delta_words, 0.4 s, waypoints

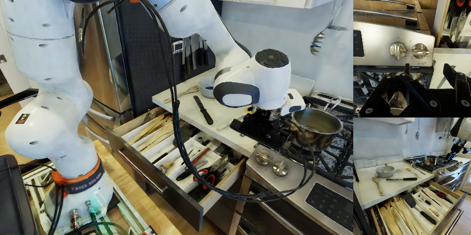R 289 486 522, 26 94 24, -71 1 70, 64. Camera 637, -1 59 81, 100 2 0

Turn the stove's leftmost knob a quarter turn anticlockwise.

R up 3 away 1 tipaway 0 open 1
